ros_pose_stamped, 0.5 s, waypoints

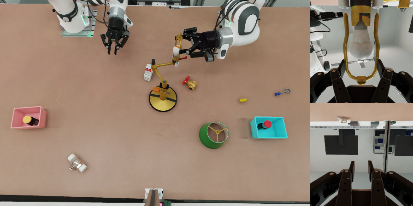R 328 -216 213, 99 -6 -12, 6 100 0, 29. L 369 97 329, 22 -98 4, 98 22 2, 70. Camera 889 6 1027, -34 -1 -94, -1 100 0
right_pose: {position: {x: 0.3276, y: -0.2155, z: 0.2127}, orientation: {x: 0.020, y: 0.747, z: -0.019, w: 0.664}}
right_gripper: {position: 0.0290}
left_pose: {position: {x: 0.3693, y: 0.0971, z: 0.3293}, orientation: {x: 0.439, y: 0.537, z: -0.444, w: 0.566}}
left_gripper: {position: 0.0701}

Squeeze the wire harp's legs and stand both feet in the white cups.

right_pose: {position: {x: 0.3278, y: -0.2157, z: 0.2128}, orientation: {x: 0.020, y: 0.747, z: -0.019, w: 0.664}}
right_gripper: {position: 0.0292}
left_pose: {position: {x: 0.3688, y: 0.0989, z: 0.3303}, orientation: {x: 0.442, y: 0.537, z: -0.446, w: 0.564}}
left_gripper: {position: 0.0303}
